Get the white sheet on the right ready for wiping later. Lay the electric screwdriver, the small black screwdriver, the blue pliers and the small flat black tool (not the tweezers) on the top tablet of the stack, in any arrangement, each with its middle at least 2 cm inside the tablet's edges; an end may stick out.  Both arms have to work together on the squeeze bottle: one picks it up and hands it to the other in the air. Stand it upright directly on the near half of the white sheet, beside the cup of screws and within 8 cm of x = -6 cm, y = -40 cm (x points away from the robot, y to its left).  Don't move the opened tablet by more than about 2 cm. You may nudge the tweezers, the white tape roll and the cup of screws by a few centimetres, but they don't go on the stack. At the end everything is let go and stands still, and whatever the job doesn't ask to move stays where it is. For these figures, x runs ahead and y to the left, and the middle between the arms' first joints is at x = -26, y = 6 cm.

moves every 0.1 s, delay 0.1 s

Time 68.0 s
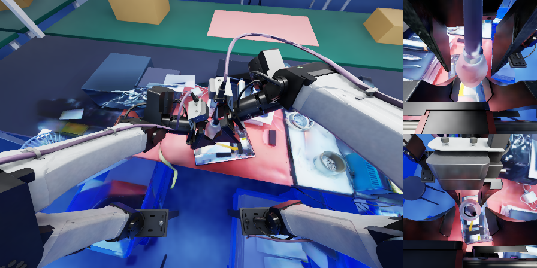C561 R507593306416555498498501600077 L511604307597526502503497400054

R500500501500500500460
R500500500500500500460
R500500500500500500460
R500500500500500500460
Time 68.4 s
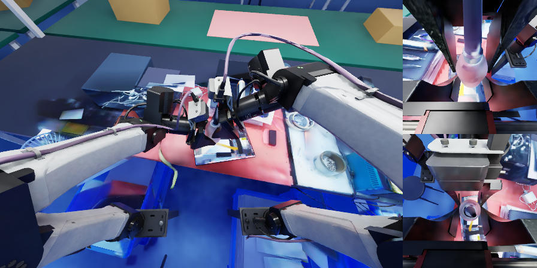C561 R507593306416555498498501600053 L511604307597526502503497400054

R500500500500500500460
hold
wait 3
L500500500500500500528
L500500500500500500528
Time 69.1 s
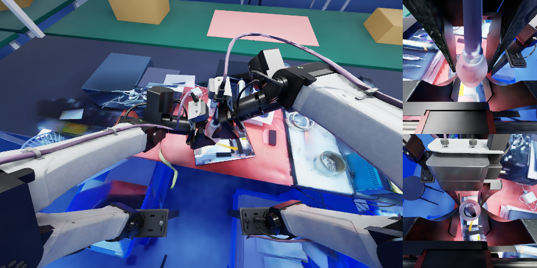C561 R507593306416555498498501600053 L511604307597526502503497400055

L500500500500500500525
hold
hold
hold
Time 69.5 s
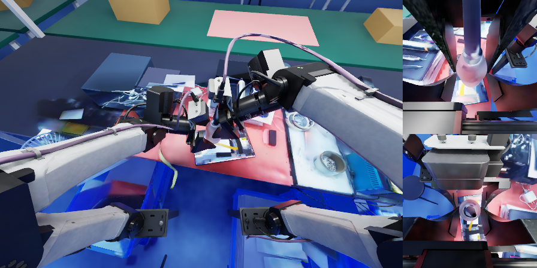C561 R507593306417556498499501600053 L511604307597525502503498400081

hold
L491500499
L482500499
R505499500 L463497498499499501500
R510499500 L446493497499497502500
R528500499500504501490 L435480495499490506500
R545501498500509501490 L433468491499485510500
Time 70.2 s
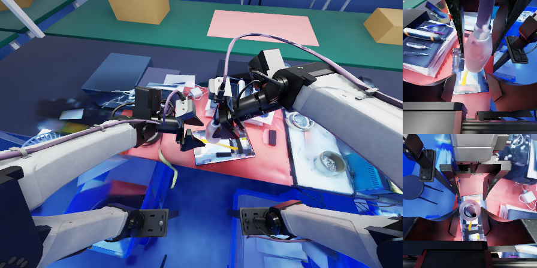C561 R509593307417555500499500600053 L496604311595529511512497401081

R565505495499519501490 L433463486497480513500
R574506490499525502490 L431467486493476516500
R577508488499529502490 L442479485490478515500
R577508489499531502490 L455489483489482513500
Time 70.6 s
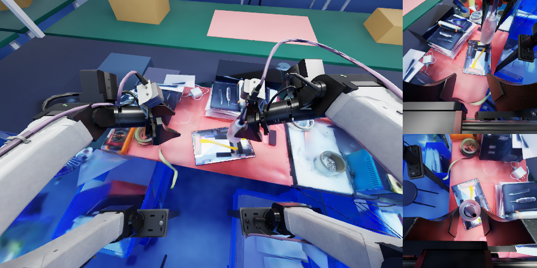C561 R533596308421556524529499596053 L475590313585539535537503407081

R576510490499531502490 L475500482490490509500
R575510490499531503490 L488503483492496506500
R575510490499530503490 L495502486495499503500
R574510490500530503490 L497499489498500502500
